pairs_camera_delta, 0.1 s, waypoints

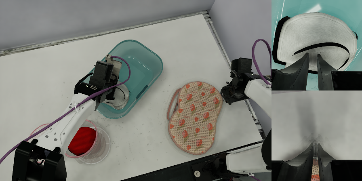R 415 35 801, 44 22 87, 18 93 -32, 9. L -113 5 790, 15 -16 98, 95 30 -9, 17. Camera 792, 0 -33 -94

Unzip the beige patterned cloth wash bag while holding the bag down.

R: position x=+0 y=+0 z=+0 rotation rx=+0.0 ry=+0.1 rz=-0.2 grip=-9 | L: position x=-1 y=+4 z=-12 rotation rx=-2.2 ry=-0.6 rz=+0.6 grip=-17
